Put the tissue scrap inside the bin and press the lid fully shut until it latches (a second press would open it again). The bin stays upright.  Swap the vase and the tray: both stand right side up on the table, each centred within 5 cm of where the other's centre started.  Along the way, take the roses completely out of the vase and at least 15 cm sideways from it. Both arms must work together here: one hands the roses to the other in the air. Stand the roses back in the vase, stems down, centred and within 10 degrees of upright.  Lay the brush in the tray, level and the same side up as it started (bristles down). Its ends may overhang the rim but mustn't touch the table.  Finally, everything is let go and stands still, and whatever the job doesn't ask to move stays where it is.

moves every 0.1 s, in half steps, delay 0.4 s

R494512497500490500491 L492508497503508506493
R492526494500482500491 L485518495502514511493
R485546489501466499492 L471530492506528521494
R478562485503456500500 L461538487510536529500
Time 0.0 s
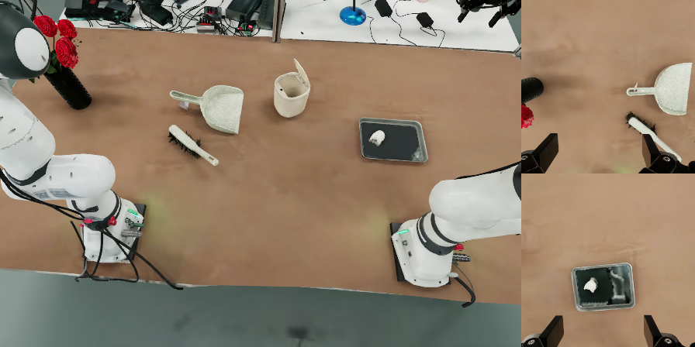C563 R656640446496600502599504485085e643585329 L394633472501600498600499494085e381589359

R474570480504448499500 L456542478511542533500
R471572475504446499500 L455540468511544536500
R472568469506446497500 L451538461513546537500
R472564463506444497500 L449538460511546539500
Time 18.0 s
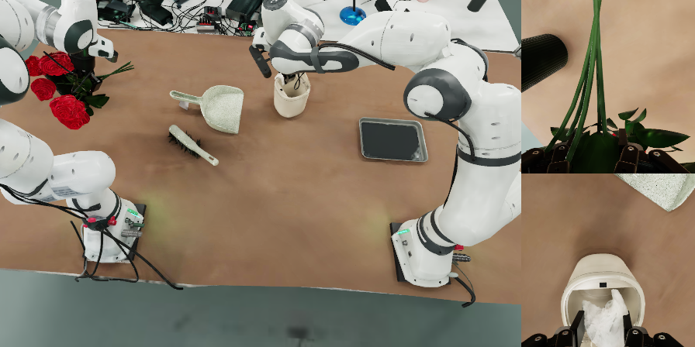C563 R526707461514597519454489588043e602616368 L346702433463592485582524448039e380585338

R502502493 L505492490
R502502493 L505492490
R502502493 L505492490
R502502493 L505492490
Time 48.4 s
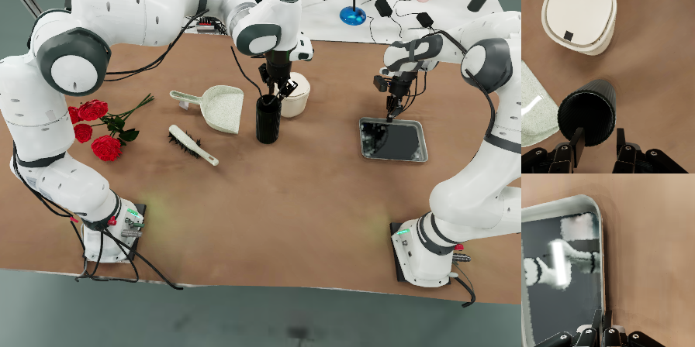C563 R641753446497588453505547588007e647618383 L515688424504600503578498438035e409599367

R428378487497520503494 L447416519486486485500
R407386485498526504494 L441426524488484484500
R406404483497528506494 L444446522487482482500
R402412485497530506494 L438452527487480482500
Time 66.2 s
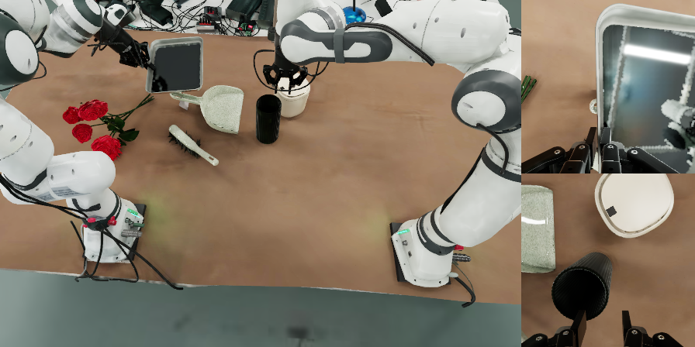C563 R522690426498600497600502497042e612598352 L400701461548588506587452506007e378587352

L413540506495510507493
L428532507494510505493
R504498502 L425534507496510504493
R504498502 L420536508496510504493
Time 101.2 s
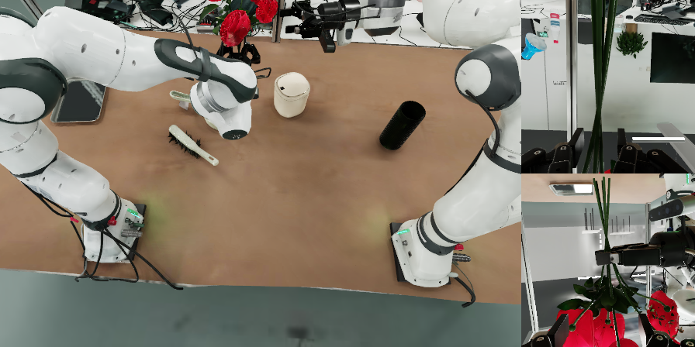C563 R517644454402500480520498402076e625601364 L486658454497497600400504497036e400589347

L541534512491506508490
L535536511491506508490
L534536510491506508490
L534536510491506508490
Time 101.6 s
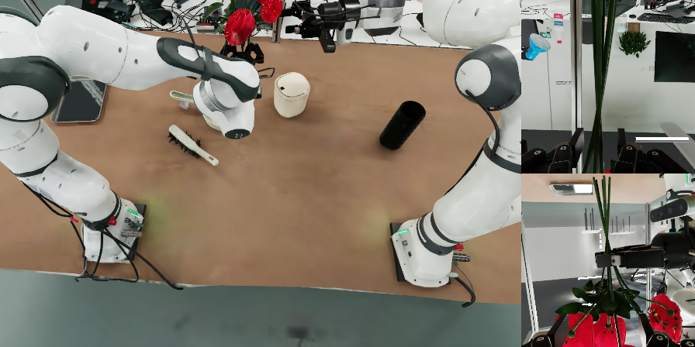C563 R517644454402500480520498402076e625601364 L489658454498497600400503498036e401589348

L534534510493506507490
L534534510493506507490
L534536510493506507490
L534536510493506507490
L534536510493506507490
L534534510493506507490
L534534510493506507490
L528532510491504505490
L522528509491504505490
L521524508493504504490
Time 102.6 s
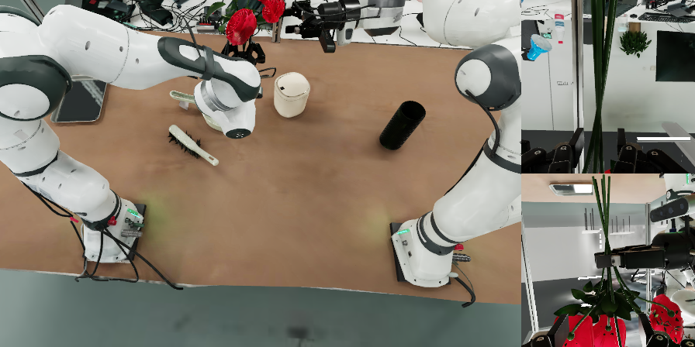C563 R517644454402500480520498402076e625601364 L490658454499497600400502499036e401589349

L518524508494504505490
L518524508494504505490
L518524508494504505490
L518524508494504505490
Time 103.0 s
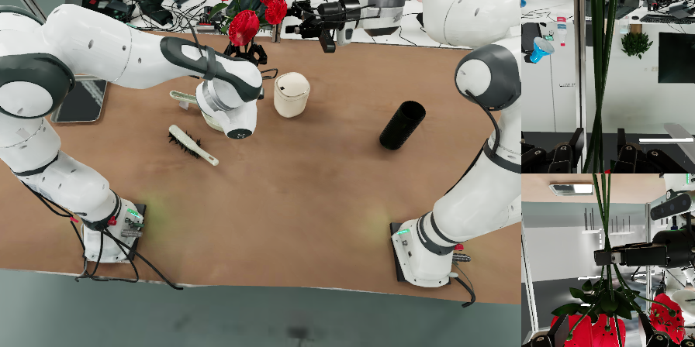C563 R517644454402500480520498402076e625601364 L491659454499498600400501499036e402590350

L518524508494504505490
L518524508494504505490
L515520508494502503490
L510514507
L505508506
L504502502
hold
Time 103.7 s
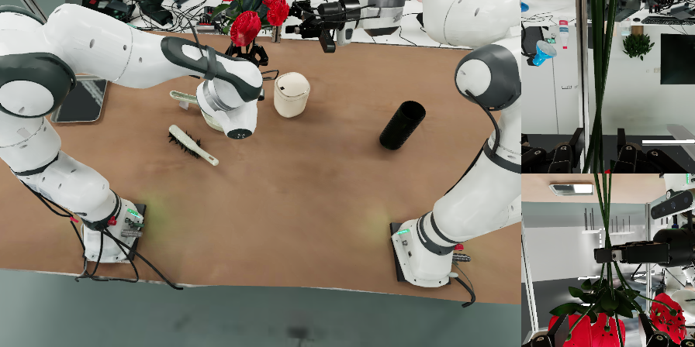C563 R517644454402500480520498402076e625601364 L493661455501499600400500501036e402590351

hold
hold
hold
hold
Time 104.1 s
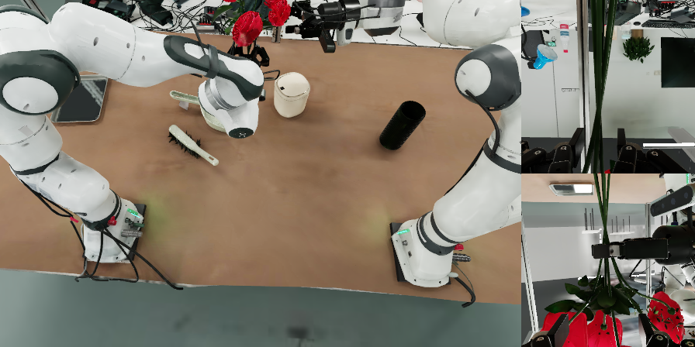C563 R517644454402500480520498402076e625601364 L493662455501500600400500501036e403591352

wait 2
R479496495
R456492491
R430490486
R410488485501502499500
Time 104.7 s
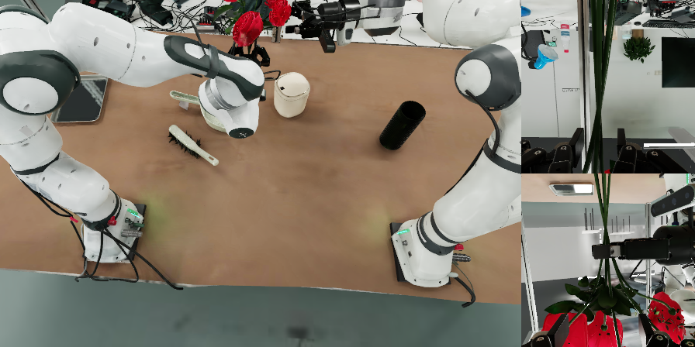C563 R517644454402500480520498402076e625601364 L494662455501500600400500501036e403591352

R413486488
R415486491
R427488497
R436490502497504506500
R447492505498504507500
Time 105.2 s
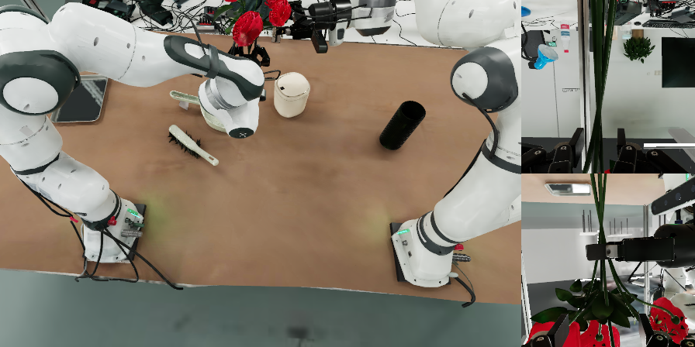C563 R506644450402502478522499402076e622602364 L494662455501500600400500501036e403591352

R454492507498506507500
R460490510495506507500
R466488510495506507500
R470486509495506507500
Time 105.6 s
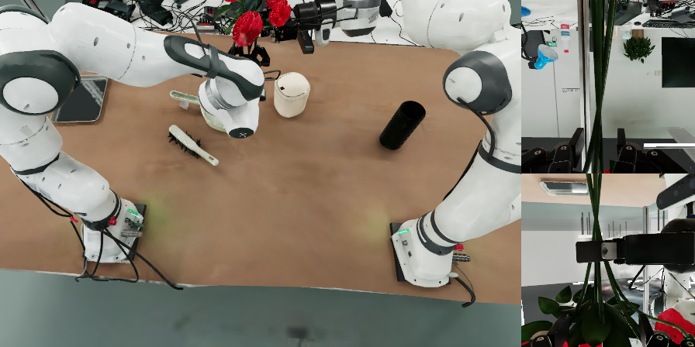C563 R497643448403504477523500403076e619603364 L494662455501500600400500501036e403591352

R476486509495506507500
R476488509495508507500
R476488509495508507500
R474488507495508507500
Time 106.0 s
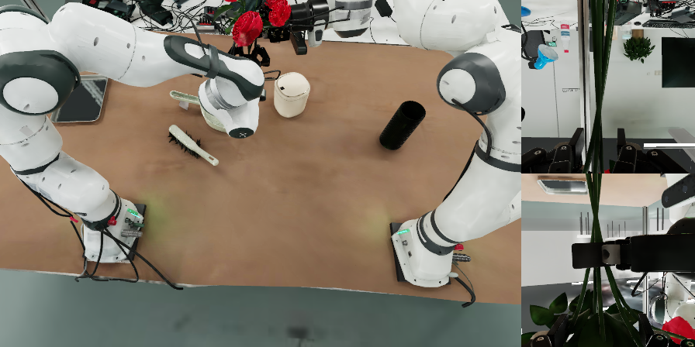C563 R492644447403503477523500403076e617605365 L494662455501500600400500501036e403591352

R477488508497506506500
R483488508497506506500
R488488511495506507500
R491488511495506507500
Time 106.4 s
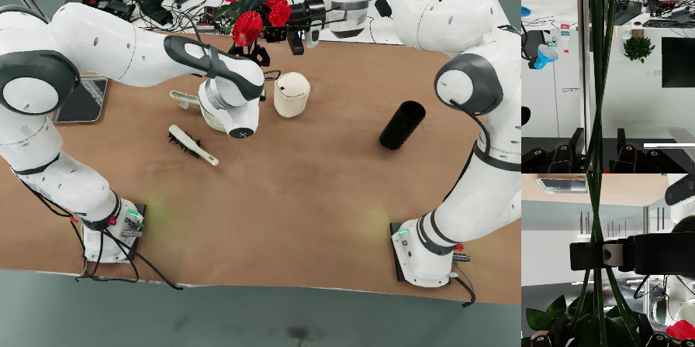C563 R490644447403503477523500403076e616605366 L494662455501500600400500501036e403591352

R493488510495506507500
R493488510495506507500
R493488510495506507500
R493486510495506507460
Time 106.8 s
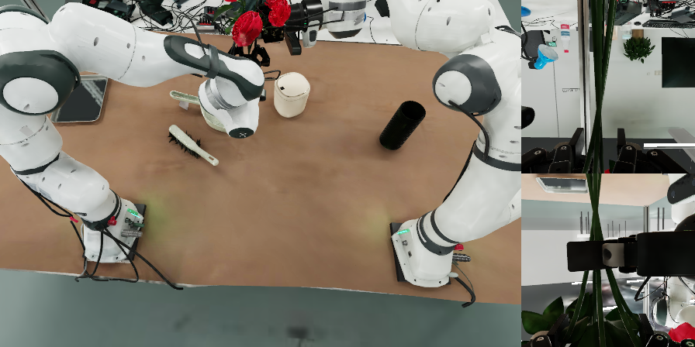C563 R489644447403503477523500403076e615606366 L494662455501500600400500501036e403591352

R493486510495506507460
R493486510495506507460
R493488510495506507460
R493488504495504507460
R491488502497504506462
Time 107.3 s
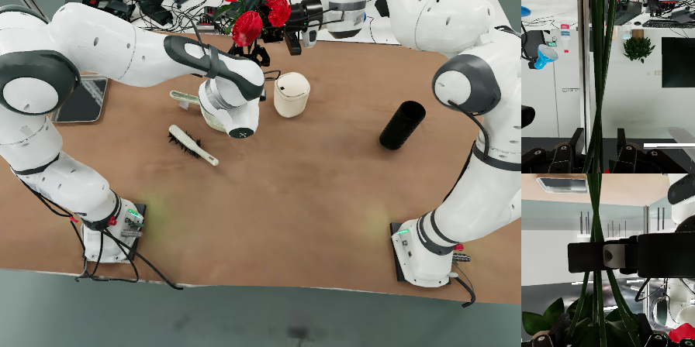C563 R489644447403503477523500403050e615606366 L494662455501500600400500501036e403591352

R493488501497504506462
R493488501497504506462
R493488501497504506490
R493488501497504506490
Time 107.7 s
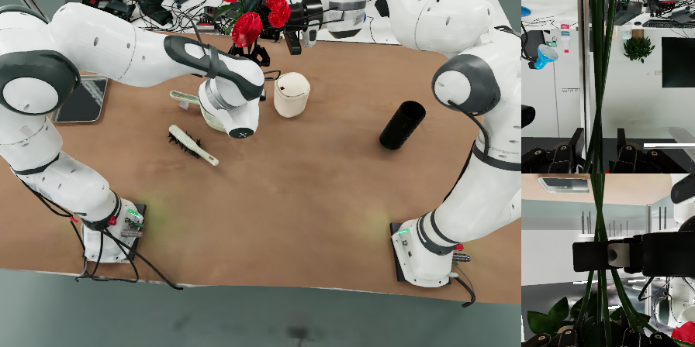C563 R489644448403503478522500402038e615606366 L494662455501500600400500501036e403591352

R493488501497504506490
R493490501497504506490
R494492500 L500504497
R496496498 L502506496
R499496499 L503508497
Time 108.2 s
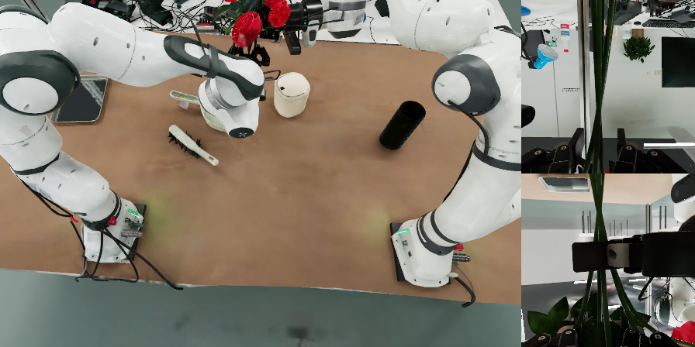C563 R488643448402502478522500402038e615606366 L493662456501500600400500501036e403590352

R499496499 L503506497
R499496499 L503506497
R500496497 L504506496
R500496497 L504506496
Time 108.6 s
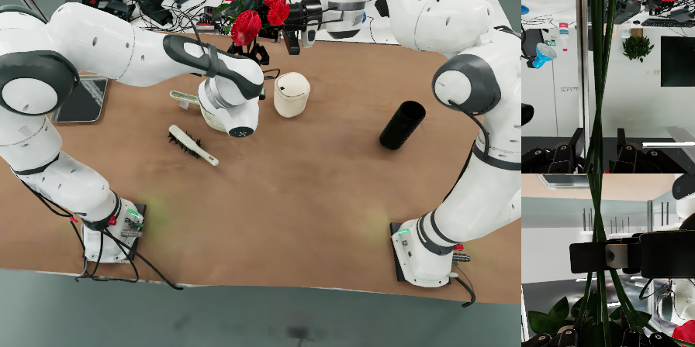C563 R488643448402501479521498402038e615606366 L493662456500500600400500500036e402590352

R500496497 L504506496
R500496497 L504506496
R500496497 L504506496
R500496497 L504506496
R500496497 L504506496
R500496497 L504506496
R500494497 L504504496
R500494497 L506504497
R500494497 L506504497
R501494499 L506504497500502500537
R501494499 L506504497500502500537
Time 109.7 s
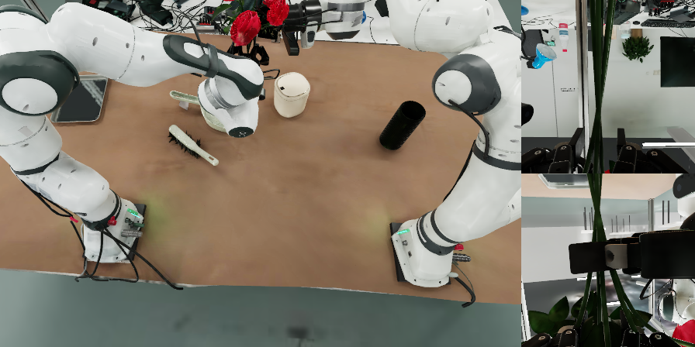C563 R488643448402500480520498402038e615606366 L493662456500500600400500500036e402590352

R501494499 L506504497500502500537
R503496500 L503502500500500500528
R508498506 L498500504500500500515
R512502508 L494498508
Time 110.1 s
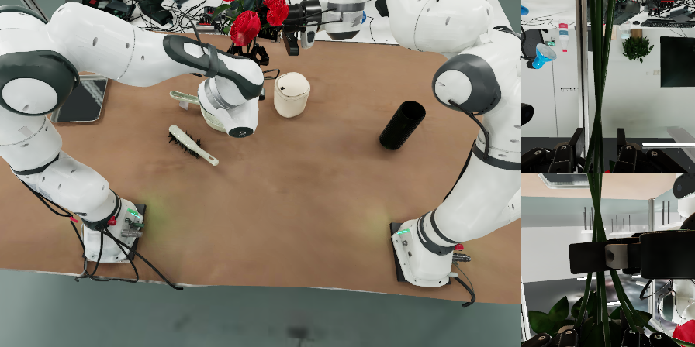C563 R487643448402500480520499402038e615606366 L493662455500500600400500500045e402590352

R511504506 L491498511
R511506506 L491496511
R510506505 L490496512
R510506505 L490496512
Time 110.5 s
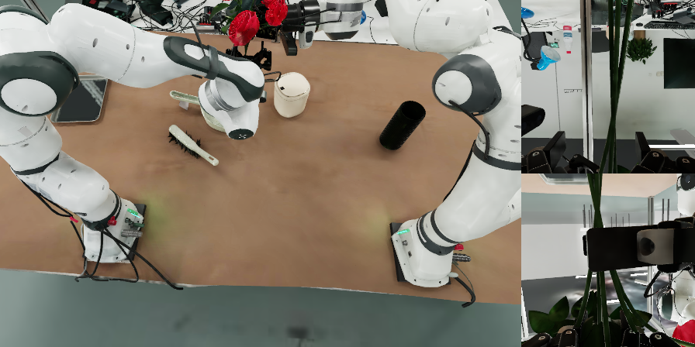C563 R486641447402499479521500402038e615606366 L495663454502501600400500502072e403590352

R510506505 L490496512
R510506505 L490496512
R511506503 L490496512
R508506500 L491496511
R507504499 L494496508
R504504496 L497496506
R504504496 L500496503
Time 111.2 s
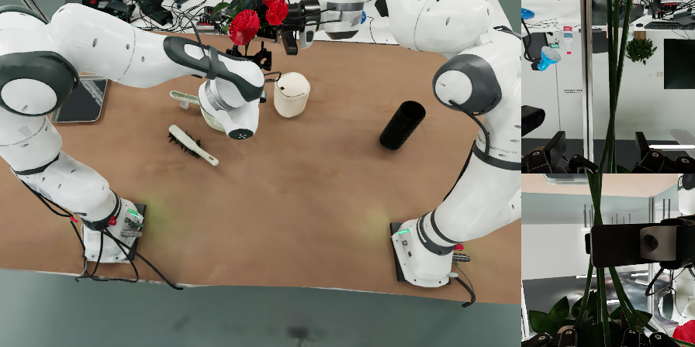C563 R487641448402499480520500402038e615606366 L494663455502501600400499502072e403590352

R504504496 L501496472
R504504496 L501496442
R504504496 L499496414
R503504494 L495496391
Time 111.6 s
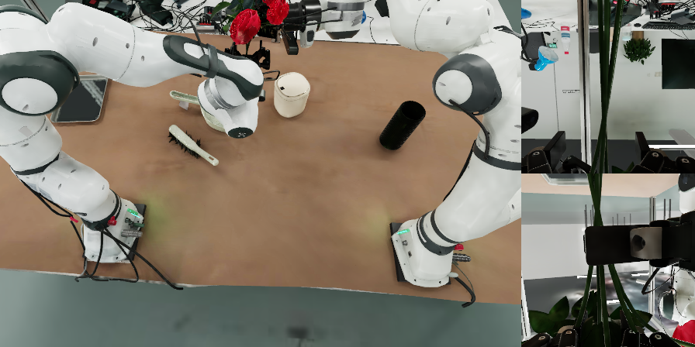C563 R487641448402499480520500402038e615606366 L493663455501501600400499501072e403590352

R502504493 L488492381
R502504493 L483488404
R524504497 L465500412493492495500
R548504502 L452514419483488491500
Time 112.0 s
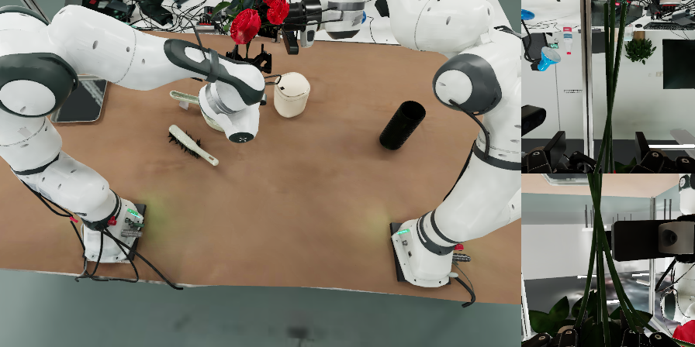C563 R487642449402499481519500402038e615606366 L495664446502502600400499502072e402590349

R555504504 L451518429481488488500
R574502500499498496490 L453522443479488486500
R586502497500500494490 L452526457475488485500
R598502491500500492490 L449532468472488482500
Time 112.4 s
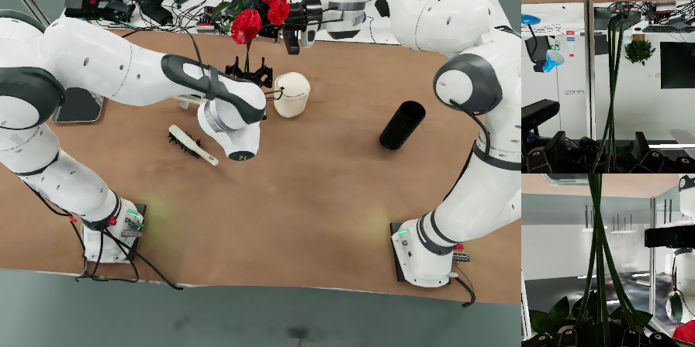C563 R489642449402499481519499402038e616605366 L493665436499505600400500499072e401588343

R578500488500500494490 L460524474478490485500
R580500481500502492490 L458524478478490485500
R582502474500502492490 L454528480477488483500
R589506470500502489490 L450534478474488483500
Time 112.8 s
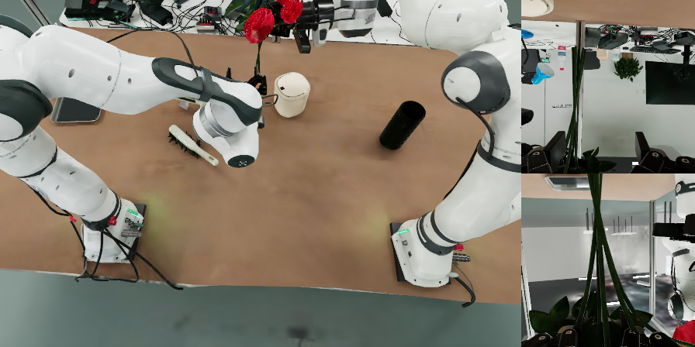C563 R500642451402501482518499402038e620602364 L488670429494517598400504493072e399587338

R575504472500502492490 L457524483478490485500
R580502472502502490490 L456524481478490485500
R585502471500504489490 L456526478475488485500
R592504470500504489490 L451530477472486485500
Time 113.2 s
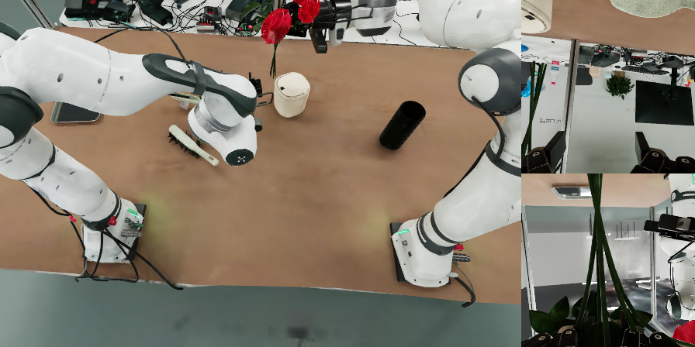C563 R512643450402505484516498401038e625597359 L484675427490528595401508487072e396586334

R576502473500502492490 L458522478478490488500
R578500472499502490490 L457520480478490491500
R580500472500502489490 L456524478476490489500
R589502473499504487490 L453530475472488487500
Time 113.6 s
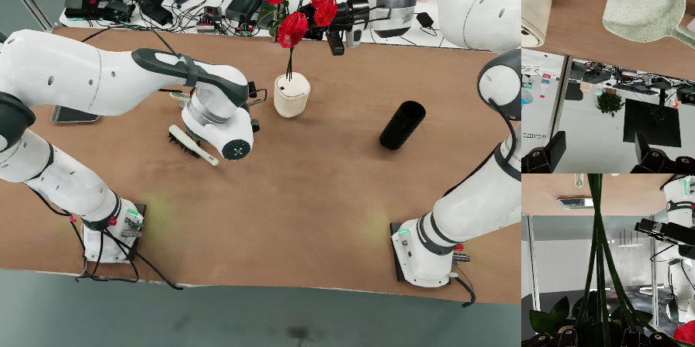C563 R525643447401511487513498401038e630592351 L478680425486542590403513479072e393586331

R573498476499502490490 L460522480478492488500
R576496473499502490490 L460522480476490489500
R579498474499502490490 L457524477475490488500
R589500473499504487490 L454528474472488487500
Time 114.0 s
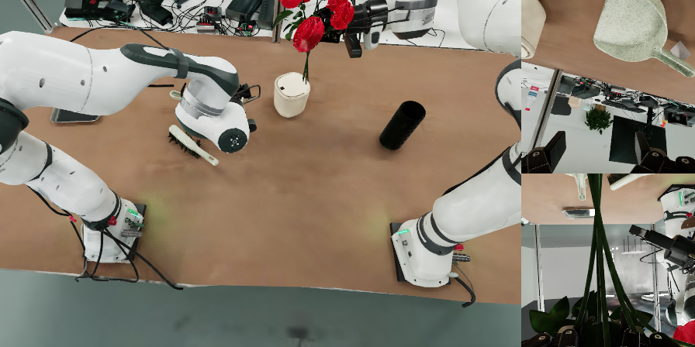C563 R536644445402516489511498401038e633589345 L474685424484551584405515472072e391585329

R572498478499504490490 L461520479479492489500
R576496476499504490490 L461520479478492488500
R577496475499502490490 L461524476477490486500
R586498473499502487490 L457530471474488486500
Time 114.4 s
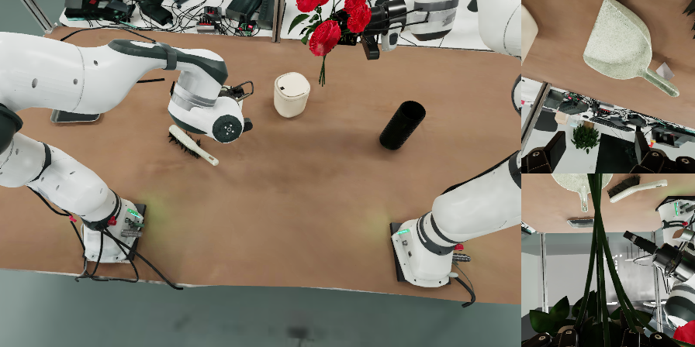C563 R548645442403521492508497400038e637587339 L469689422482562576408516465072e389585327

R572496478499502490490 L464522476479492489500
R575496478499504490490 L463522474478492488500
R577496478499504490490 L463524472475490488500
R586498475499504487490 L460528469472490485500
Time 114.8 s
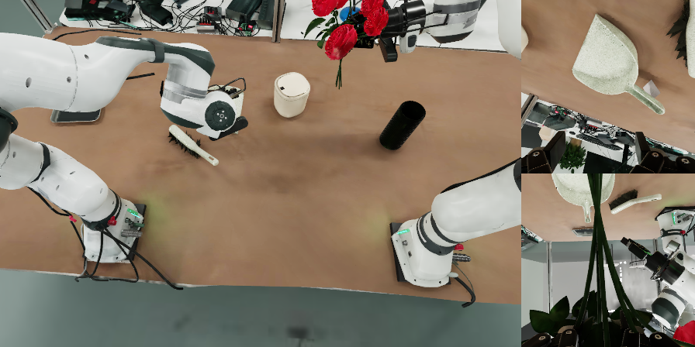C563 R561645439404526495505497400038e640585331 L463695420482573566411517457072e387585325

R572496480499504490490 L467520473478492488500
R574494481499504490490 L467522473478492488500
R577494478500504489490 L466524469477490486500
R587496477499504487490 L465528467472490485500
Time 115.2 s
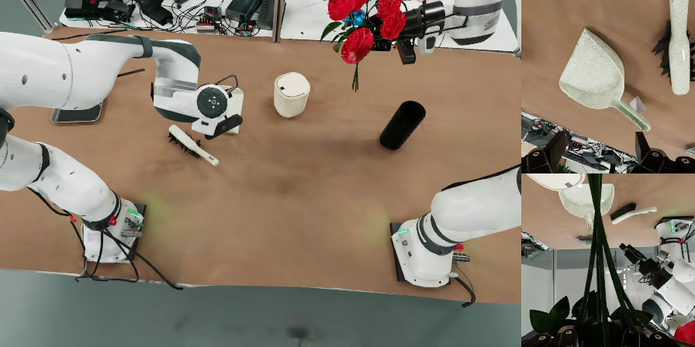C563 R573646437405531498501497400038e642585326 L458699419482581556415515450072e385585325

R572494480499502490490 L470522470479492486500
R574492481499504490490 L469522472479492486500
R577494481500504489490 L469524469477490486500
R586496478501504486490 L466528466472490485500
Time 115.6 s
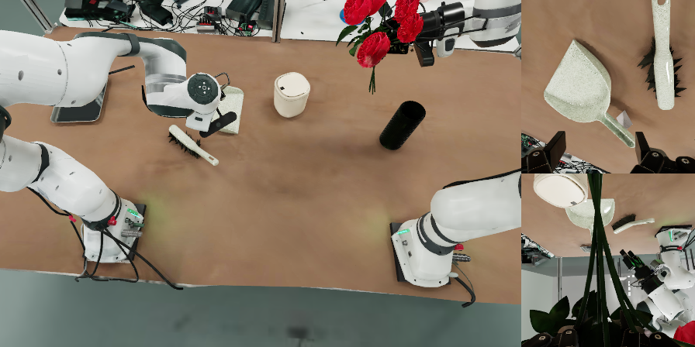C563 R583646435406535500499497400038e644584321 L454704417483587546418513445072e383585325

R572494480500504489490 L471520472479492486500
R574494481499504490490 L471522472479492486500
R577494481499504487490 L472524469478490485500
R587496480499504487490 L469530466474488483500
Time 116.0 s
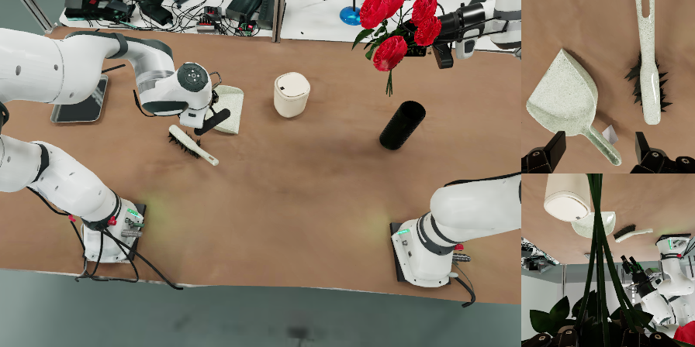C563 R596646432408540503496498400038e645584316 L448709415486593533422510438072e381585326

R571494483499504490490 L476522471479492486500
R574494483499504490490 L474524472478492485500
R579496482499504487490 L476526471477490486500
R589496481499504484490 L473530468474488483500
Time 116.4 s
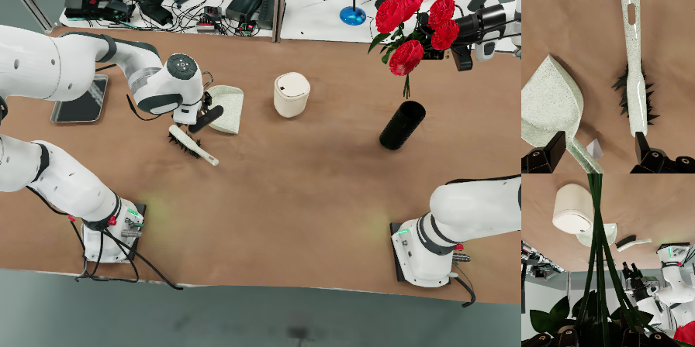C563 R607647429410544505494498400038e646584313 L444713413489597523426507433072e380585327

R574494486499504487490 L480526472479492486500
R576490488500504489490 L485522475482492489500
R571490489500504489490 L492520477485494489500
R573490490502502487490 L497518479486494491500
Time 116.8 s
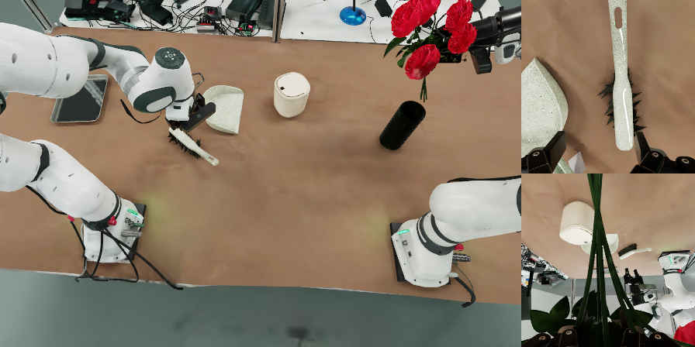C563 R618648427413548507490498400038e646584311 L439717411494599511430504429072e378584328

R567490493500502489490 L498518480486496491500
R555488495502500490490 L501516483489496494500
R545488496502498490490 L505514485490498495500
R538490497502498490490 L508510485493498495500
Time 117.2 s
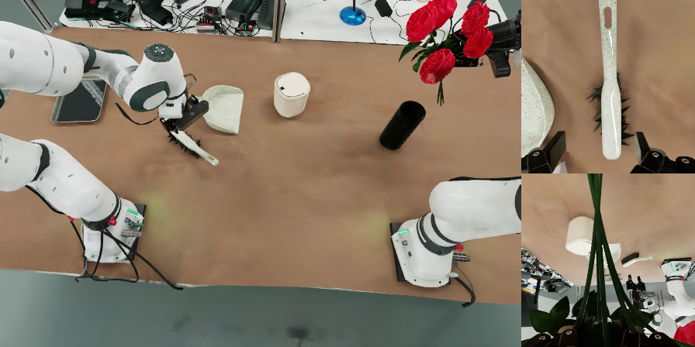C563 R628648424415552510487498401038e646585309 L436719409497600504432501426072e377584329

R534490499503498492490 L511510485494500497500
R531490501503498492490 L509510486494500497500
R530490500502498493490 L509510486494500497500
R530490500502496493490 L509510489494500497500
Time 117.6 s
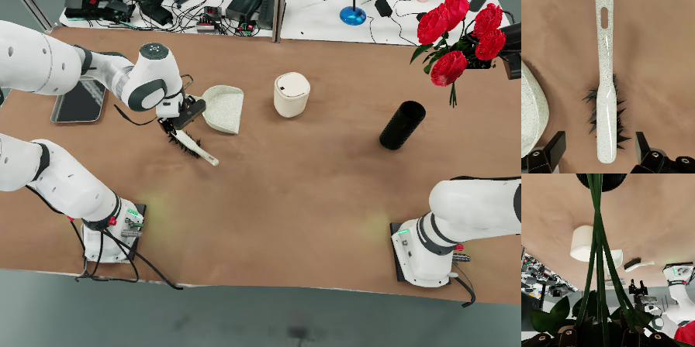C563 R635648423417554512485498401038e647585308 L435720409499600502433500425072e377584330

R531490498503496492490 L509510489494500497500
R525490501503496492490 L509508489494500497500
R521490502503496494490 L510508488494498497500
R514490503503496494490 L510508488494498497500
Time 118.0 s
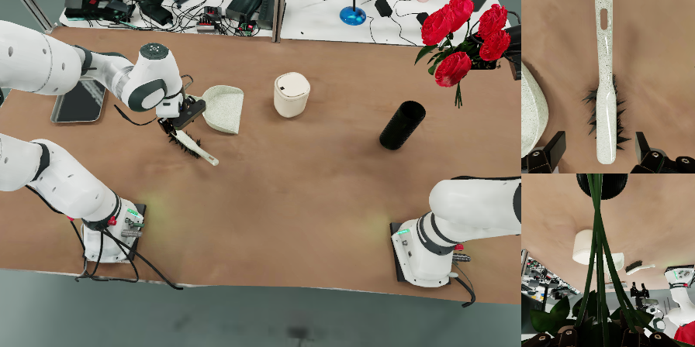C563 R638648422418555513484498401038e647585308 L435720409499600501433500426072e376584330

R514490503503496494490 L510510488494498497500
R513490505503496494490 L510508488
R513490505503496494490 L510508488
R513490505503496494490 L510508488
